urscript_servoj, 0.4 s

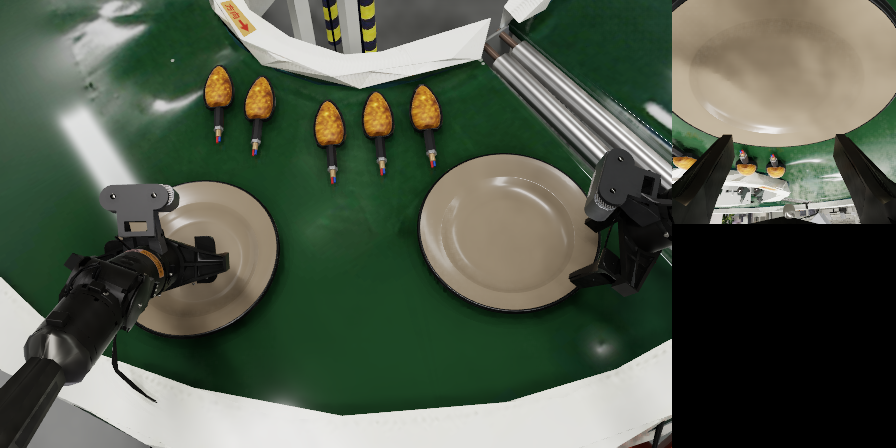R joints -5 104 -71 36 67 -89, 351 -219 78, 7 55 -83, -92 36 16, 79. L joints -7 80 -45 17 25 -22, 352 289 84, 58 5 -81, -5 100 3, 79. Camera -12 -6 856, 46 10 -88, 4 -99 -10
servoj([-0.0874, 1.8175, -1.2462, 0.6256, 1.1648, -1.5471]) # right
rq_move(19) # right
servoj([-0.1300, 1.4038, -0.7806, 0.2917, 0.4297, -0.3867]) # left
rq_move(19) # left

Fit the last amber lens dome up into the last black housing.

servoj([-0.0870, 1.8196, -1.2502, 0.6202, 1.1767, -1.5454]) # right
rq_move(17) # right
servoj([-0.1397, 1.4336, -0.7793, 0.3171, 0.4293, -0.4149]) # left
rq_move(18) # left
